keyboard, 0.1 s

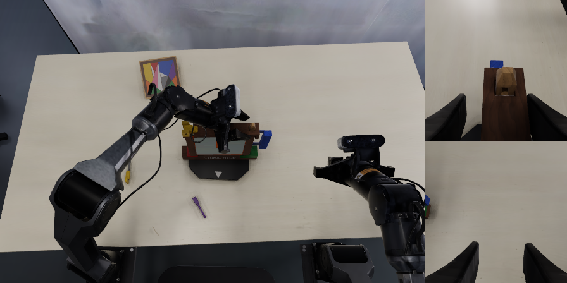R 296 672 217, 0 82 57, 100 -1 1, 36. L 76 697 318, 80 60 1, 1 0 -100, 48. Camera 907, -1 93 37, 100 1 0

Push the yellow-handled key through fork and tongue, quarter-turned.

L> a8 r6 s1
